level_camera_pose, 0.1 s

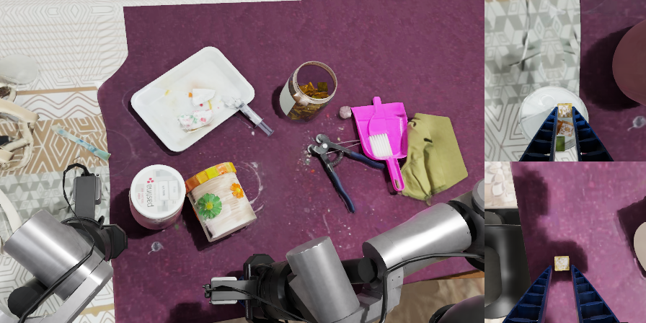R 148 842 14, -26 97 -1, -5 -1 100, 26. L -128 844 104, -2 97 25, 99 0 11, 18. Camera 859, 16 94 30, 99 -17 0
R537710253474597499495499600026 L468711276498597525599500511018

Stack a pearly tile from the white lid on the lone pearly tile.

R537706253474597500495499600027 L468706277497597526599500511011
